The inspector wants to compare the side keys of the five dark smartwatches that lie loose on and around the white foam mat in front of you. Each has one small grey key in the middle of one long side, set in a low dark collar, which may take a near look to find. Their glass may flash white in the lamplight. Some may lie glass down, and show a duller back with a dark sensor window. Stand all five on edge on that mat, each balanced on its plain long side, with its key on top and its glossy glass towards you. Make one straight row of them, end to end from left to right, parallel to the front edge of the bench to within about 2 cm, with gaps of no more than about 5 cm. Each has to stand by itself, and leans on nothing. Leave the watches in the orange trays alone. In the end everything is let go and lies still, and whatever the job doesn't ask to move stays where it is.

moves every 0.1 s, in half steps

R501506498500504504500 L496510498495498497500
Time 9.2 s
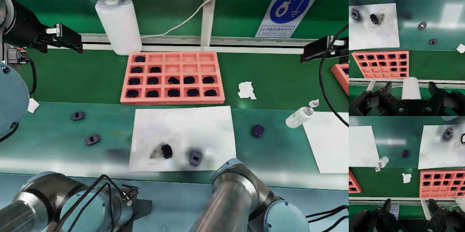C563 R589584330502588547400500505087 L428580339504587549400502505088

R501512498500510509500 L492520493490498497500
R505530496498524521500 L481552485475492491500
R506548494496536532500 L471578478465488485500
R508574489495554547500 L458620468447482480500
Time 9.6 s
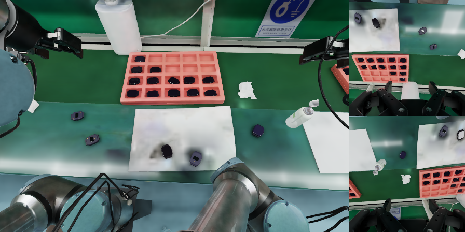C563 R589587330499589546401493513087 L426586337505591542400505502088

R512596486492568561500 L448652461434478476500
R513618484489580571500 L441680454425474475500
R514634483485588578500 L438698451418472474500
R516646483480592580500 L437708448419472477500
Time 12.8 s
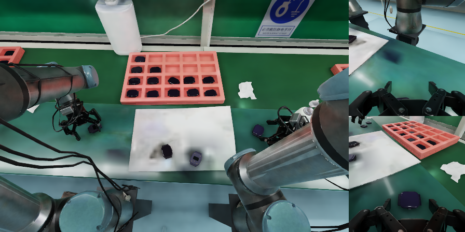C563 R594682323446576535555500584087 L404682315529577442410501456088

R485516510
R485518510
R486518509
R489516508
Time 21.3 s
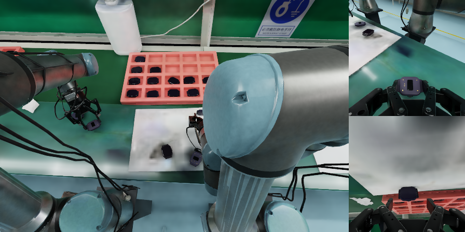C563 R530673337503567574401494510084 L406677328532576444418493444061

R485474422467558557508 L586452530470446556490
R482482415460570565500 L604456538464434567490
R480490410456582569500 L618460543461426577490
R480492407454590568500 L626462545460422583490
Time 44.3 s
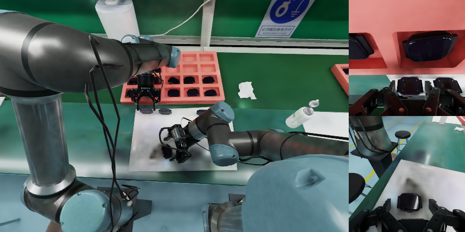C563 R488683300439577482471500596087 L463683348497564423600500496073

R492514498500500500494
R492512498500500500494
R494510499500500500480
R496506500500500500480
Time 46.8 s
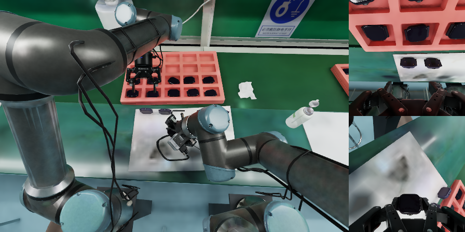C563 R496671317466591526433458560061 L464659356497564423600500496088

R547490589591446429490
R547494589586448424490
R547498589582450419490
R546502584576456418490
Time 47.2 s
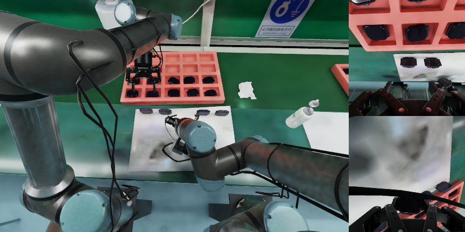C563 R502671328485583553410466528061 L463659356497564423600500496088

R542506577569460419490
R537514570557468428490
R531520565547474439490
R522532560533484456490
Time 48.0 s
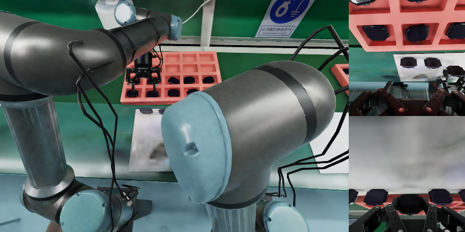C563 R508678343503565576400500504061 L463659356497564423600500496088

R503538536
R503528524
R502520517
R501514510
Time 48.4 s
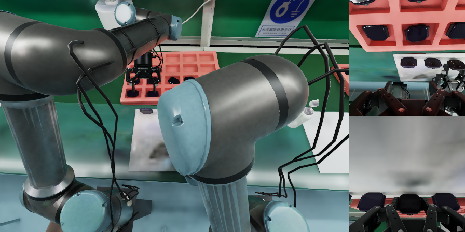C563 R508682346503565576400500504061 L463659356497564423600500496088

R502510505
R501506503
R501502503
hold
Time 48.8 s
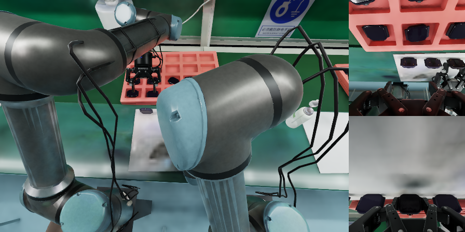C563 R508683347503565576400500504061 L463659356497564423600500496088

hold
hold
R502500501500502500514
R502500501500500500512
R502500501500500500512
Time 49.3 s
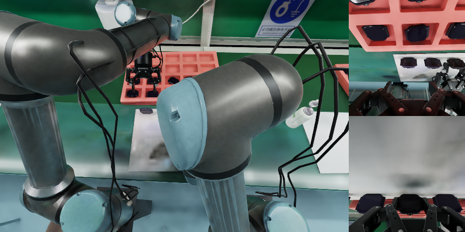C563 R508683347503564576400500504061 L463659356497564423600500496088

R500500500500500500512
R499490493500500500511
R500482484
R498462470
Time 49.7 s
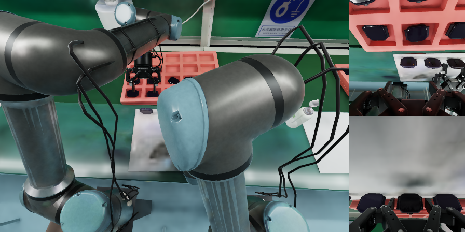C563 R508682346503565576400500504072 L463659356497564423600500496088

R498444458
R497424451500500500515
R497408451500500500515
R497396460500500500515
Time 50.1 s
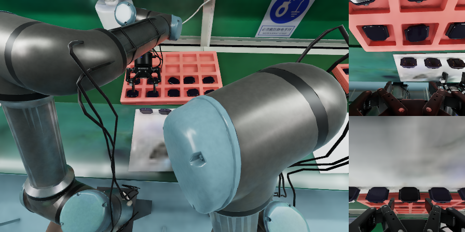C563 R508674341503565576400500504076 L463659356497564423600500496088

R497390471500500500515
R499404481500500500508
R499422488
R499448493
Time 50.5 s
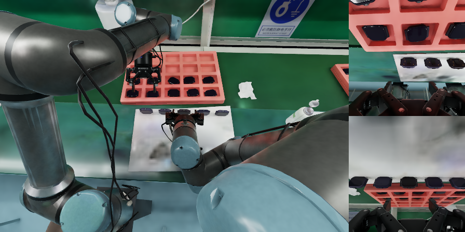C563 R508662339503565576400500504087 L463659356497564423600500496088

R500468496
R499482497
R498490499
R498494499
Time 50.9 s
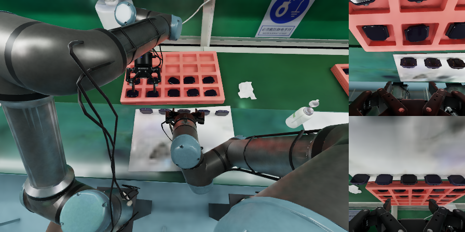C563 R508660338503565576400500504087 L463659356497564423600500496088

R498496499
R498496499
hold
hold
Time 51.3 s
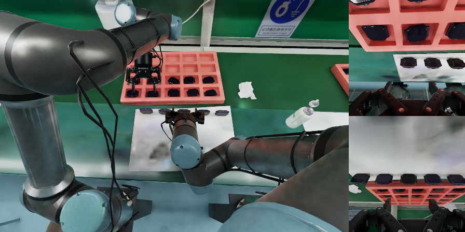C563 R508659338503565576400500504087 L463659356497564423600500496088

hold
hold
hold
hold
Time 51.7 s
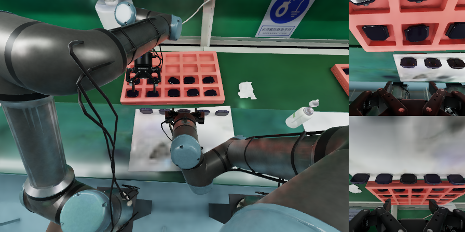C563 R508659338503565576400500504087 L463659356497564423600500496088

hold
hold
hold
hold
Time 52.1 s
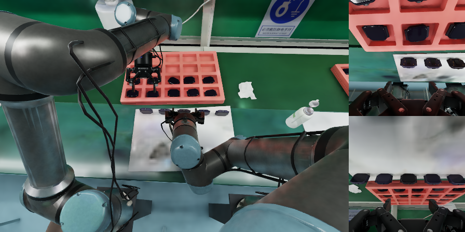C563 R508659338503565576400500504087 L463659356497564423600500496088

hold
hold
hold
hold
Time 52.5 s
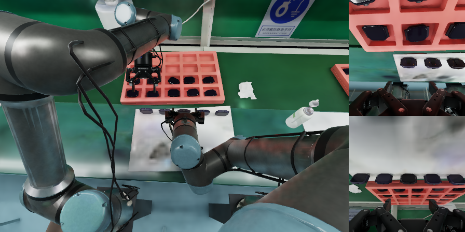C563 R508659338503565576400500504087 L463659356497564423600500496088

done
